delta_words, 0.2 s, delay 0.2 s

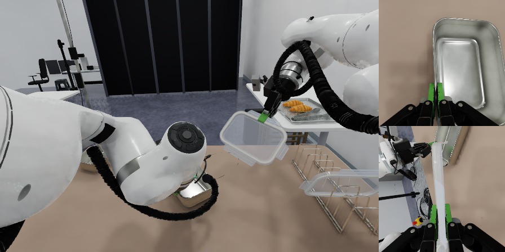R 240 269 605, -62 60 -50, 29 77 57, 13. L -68 451 477, -14 86 50, 86 -15 50, 7. Camera 502, -2 42 91, 100 6 0

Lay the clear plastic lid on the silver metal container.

R left 33 down 26 away 9 tipnear 8 cw 4 tipleft 6 close 13 L tipaway 0 close 7
